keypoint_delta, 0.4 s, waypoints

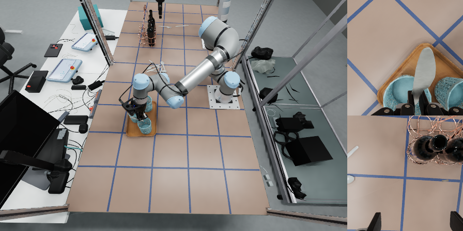R -88 701 1383, -3 100 4, -5 -4 100, 88. L -185 836 439, -16 97 -15, -70 -1 71, 12. Camera 1026, 4 87 49, 100 -4 0

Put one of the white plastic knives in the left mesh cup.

L503500491511502492495501508
